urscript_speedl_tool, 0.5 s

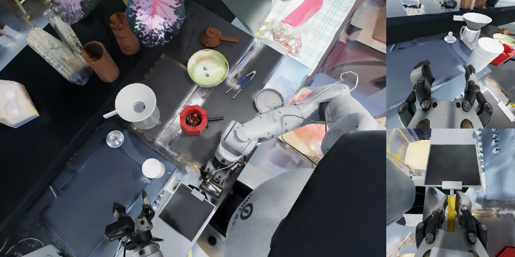R 40 823 -16, -43 64 -64, -83 -1 56, 17. L -198 719 -50, -40 24 89, 91 -5 42, 78. Camera 885, 0 97 24, 100 0 0

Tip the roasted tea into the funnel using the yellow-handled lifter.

speedl(in_tool([-0.042, 0.001, 0.030, 0.00, 0.05, 0.00]), a=5) # right
rq_move(255) # right
speedl(in_tool([0.116, 0.029, 0.207, 0.27, -0.26, -0.93]), a=5) # left
rq_move(187) # left
